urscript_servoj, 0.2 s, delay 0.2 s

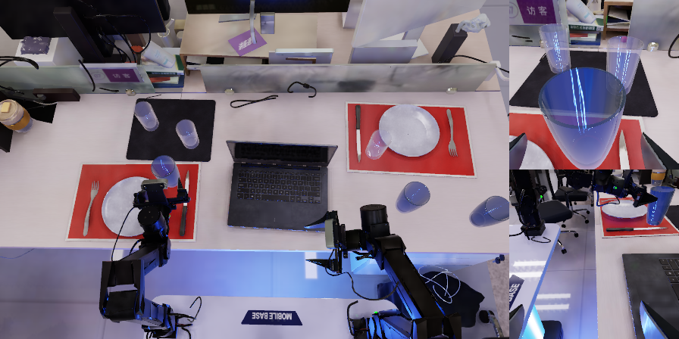R joints 9 75 37 -19 -73 -57, 216 -100 161, -2 96 -27, 100 1 -2, 86. L joints 5 92 24 55 0 1, 408 337 111, 96 8 -27, 8 -100 0, 87. Camera 1 2 1209, 38 5 -92, 3 -100 -4
servoj([0.1504, 1.3152, 0.6402, -0.3372, -1.2734, -0.9899]) # right
rq_move(3) # right
servoj([0.0920, 1.5973, 0.4108, 0.9606, -0.0012, 0.0131]) # left
rq_move(1) # left

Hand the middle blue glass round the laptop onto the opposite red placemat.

rq_move(1) # right
servoj([0.0945, 1.1815, 0.2841, 0.6656, -0.0028, 0.0153]) # left
